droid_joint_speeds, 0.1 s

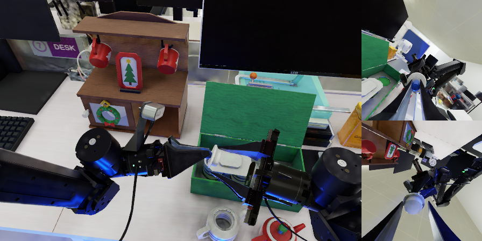R joints 24 73 26 47 -51 155, 250 -48 225, 27 96 0, -88 25 -41, 46. L joints -32 97 34 82 50 -53, 258 -13 232, 12 -97 20, -79 3 61, 16. Camera -17 -6 607, 68 8 -72, 12 -99 0

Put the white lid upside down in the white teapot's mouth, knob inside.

[0.01, -0.01, -0.01, 0.00, 0.01, 0.00, 0.46, 0.00, 0.00, 0.00, 0.00, 0.00, 0.00, 0.98]
